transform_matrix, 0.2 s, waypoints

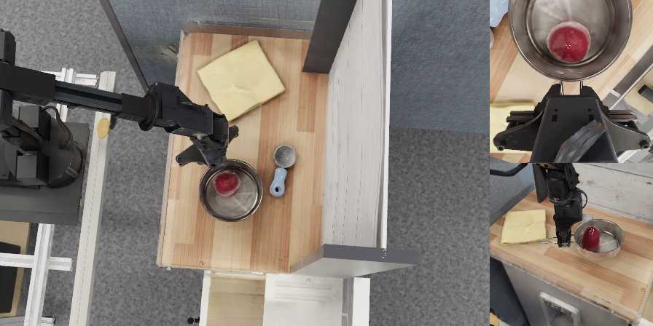R 251 23 61, -2 0 -100, -83 -56 2, 22. Camera 325 -188 959, -2 22 -98, 100 8 0
matrix: 0.559 -0.829 -0.015 0.251 -0.829 -0.559 -0.004 0.023 -0.005 0.015 -1.000 0.061; gripper: 0.022

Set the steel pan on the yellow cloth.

matrix: 0.553 -0.833 -0.006 0.254 -0.833 -0.553 -0.006 0.021 0.002 0.008 -1.000 0.066; gripper: 0.008
